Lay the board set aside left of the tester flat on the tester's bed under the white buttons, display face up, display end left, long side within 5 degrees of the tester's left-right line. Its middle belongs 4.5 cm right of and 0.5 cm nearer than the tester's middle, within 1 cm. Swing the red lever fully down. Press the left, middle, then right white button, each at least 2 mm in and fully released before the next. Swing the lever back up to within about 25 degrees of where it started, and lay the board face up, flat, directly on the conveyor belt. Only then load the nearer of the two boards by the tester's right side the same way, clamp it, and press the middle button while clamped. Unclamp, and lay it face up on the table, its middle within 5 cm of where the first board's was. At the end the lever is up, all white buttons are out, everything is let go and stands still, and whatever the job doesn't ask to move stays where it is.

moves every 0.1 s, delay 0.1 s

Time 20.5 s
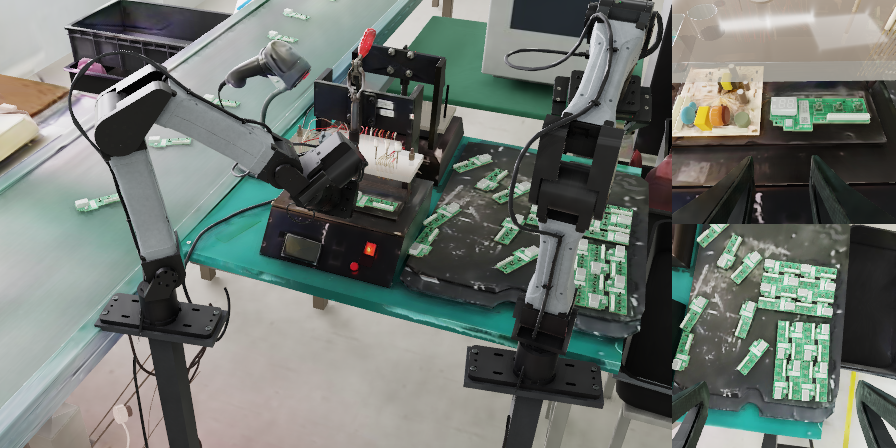C535 R606645527512587547597499478098 L505691544528559576593501464038

hold
L502492495499513500520
L503484489499526500520
L499469486500535494509
L495464487501538490500
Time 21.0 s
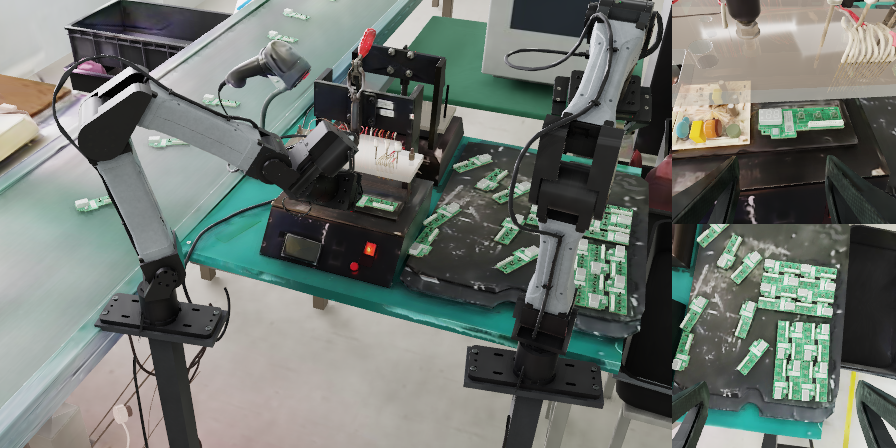C535 R606645527512587547597499478098 L505679542550552570584491447057

L495456488502540486500
L498452486502543484500
L498451492500542484500
L499449497498541484500
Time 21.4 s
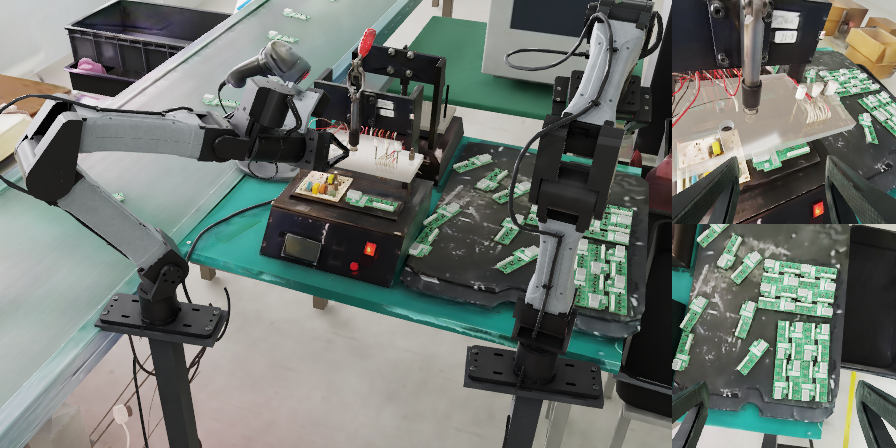C535 R606645527512587547597499478098 L499660547576536554563477426057

L503443506495539484500
L506440511493539484500
L508448519491538486500
L508453523490537487500
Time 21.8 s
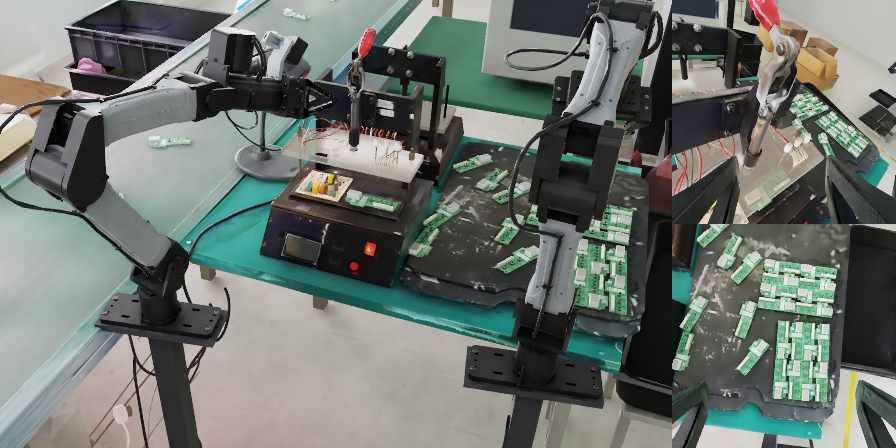C535 R606645527512587547597499478098 L499639559592524530537463415057

L513461529490534490500
L518467534491532491500
L521480532492528494500
L521490530492524496500
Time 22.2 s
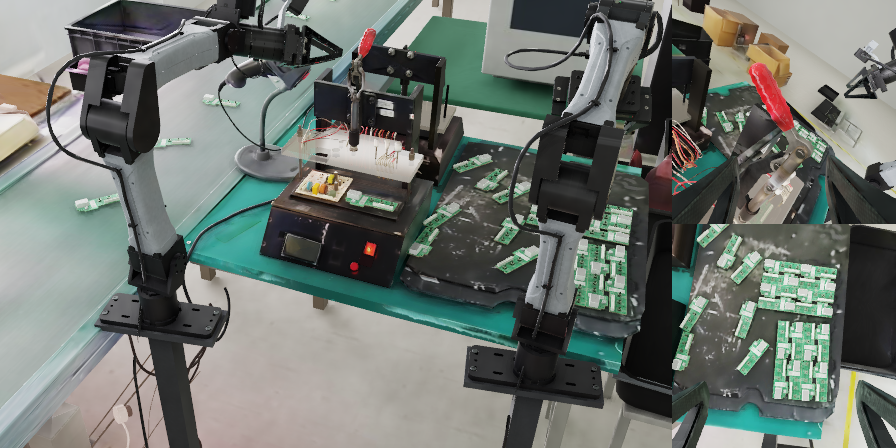C535 R606645527512587547597499478098 L506629573598520503513450414057

L515497521492518497500
L510500517493513498500
L503502507495509498500
L500502504498507497500
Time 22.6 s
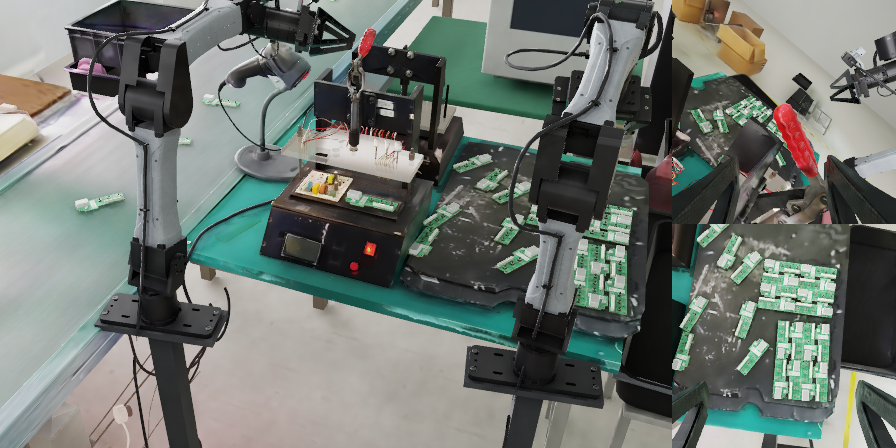C535 R606645527512587547597499478098 L510628578598520493506444417057

L498503501499506498500
L498504502499505498500
L498506503499504498500
L498507503498504498500
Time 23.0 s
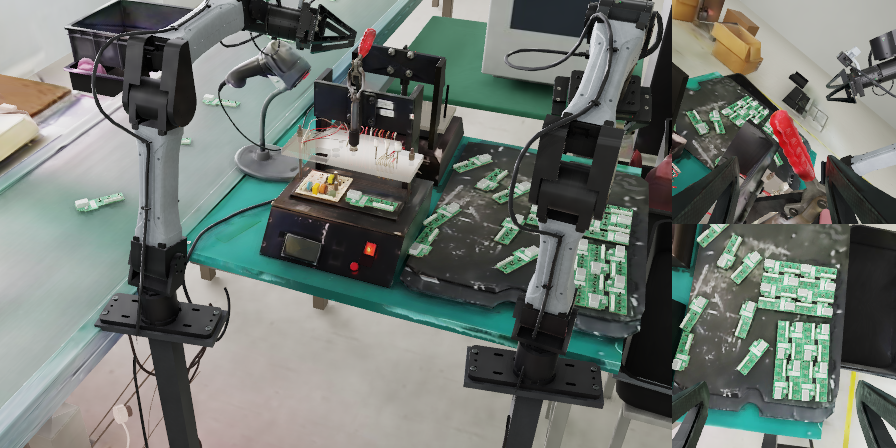C535 R606645527512587547597499478098 L510628578598520490503444417057

L497506504499503498500
L498504503
hold
hold
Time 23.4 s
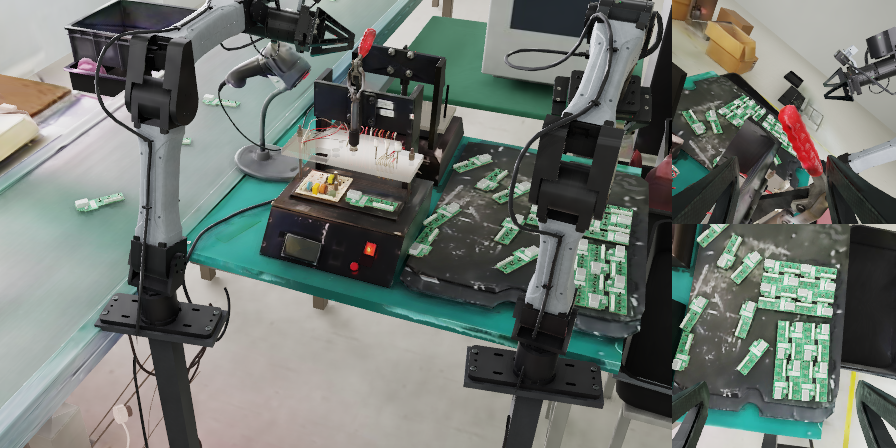C535 R606645527512587547597499478098 L509629579598518488500443417057

hold
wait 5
L499502500
L499502500
hold
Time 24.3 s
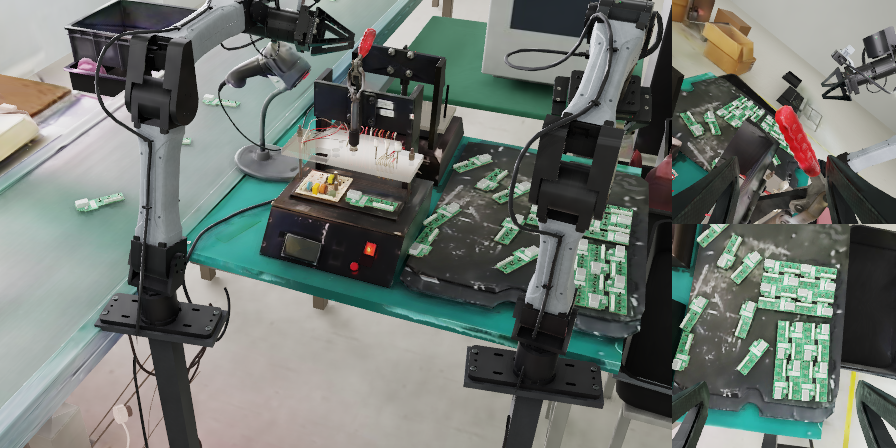C535 R606645527512587547597499478098 L509629579598518488500443418057

hold
hold
hold
R500500500500500500460 L510502497497498502500
R500500500500500500460 L521504494494496503500
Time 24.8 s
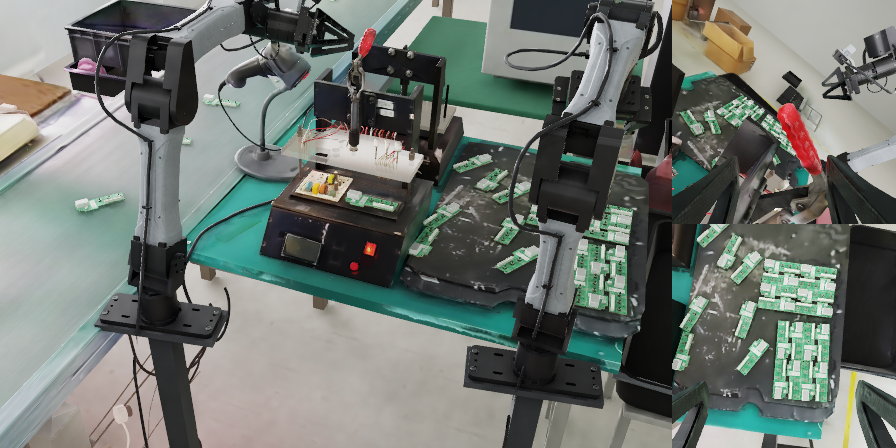C535 R606645527512587547597499478069 L510630579598518489501444417057

R501500500500503501460 L529502489498497502500
R501500499501506503460 L535499482503500501500
R489505498502509505460 L530493476514503500500
R476509496503511507472 L526492473521504499500
